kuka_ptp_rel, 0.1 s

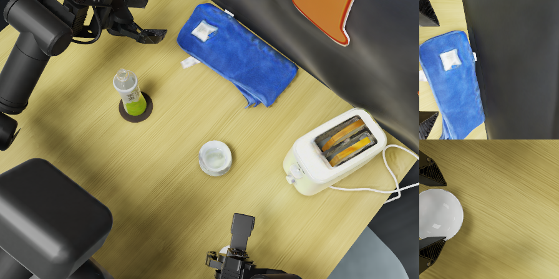R joints -6 -68 33 -132 -105 61 -49, 240 -223 46, 14 14 -98, 50 -87 -6, 73. L joints -17 28 8 -115 19 74 -28, 569 306 212, 75 -33 -58, -33 -94 11, 108. Camera 161 -218 1197, 23 21 -95, 66 -75 0

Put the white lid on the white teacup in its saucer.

R: PTP_REL {A1 -0.29, A2 -0.92, A3 -1.60, A4 -0.12, A5 -1.20, A6 -0.36, A7 2.91}
R: GRIP(61.9)
L: PTP_REL {A1 0.11, A2 -0.12, A3 0.95, A4 -0.63, A5 1.59, A6 0.74, A7 -1.78}
